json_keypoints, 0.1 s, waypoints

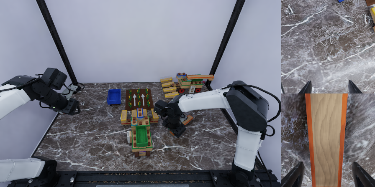R 237 -177 24, 15 -18 -97, -77 -64 0, 65. L 241 332 201, 40 -10 -91, -26 -96 0, 51. Camera -179 3 660, 76 1 -65, 0 -100 -1
{"right": {"points": [218.4, -155.0, 140.3, 269.1, -149.6, 23.6, 203.9, -204.0, 23.7]}, "left": {"points": [193.1, 344.7, 310.1, 231.2, 297.8, 200.5, 250.0, 366.6, 200.8]}}

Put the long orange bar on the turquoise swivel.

{"right": {"points": [219.3, -154.8, 141.1, 269.4, -148.9, 24.2, 204.2, -203.9, 24.6]}, "left": {"points": [193.3, 344.3, 310.2, 231.0, 297.5, 200.3, 249.8, 366.9, 200.7]}}
